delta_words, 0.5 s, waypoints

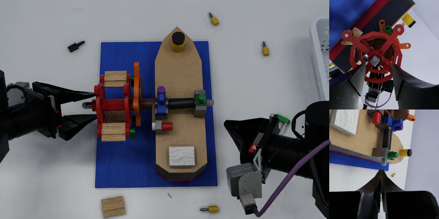R 123 710 249, -85 40 35, -17 -83 54, 0. L -138 743 303, 72 48 51, -2 -71 70, 42. Camera 860, 1 93 37, 100 -1 0

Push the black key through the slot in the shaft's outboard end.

R left 1 near 1 tipaway 0 L left 40 up 10 near 13 tipaway 1 cw 1 tipleft 3 close 1
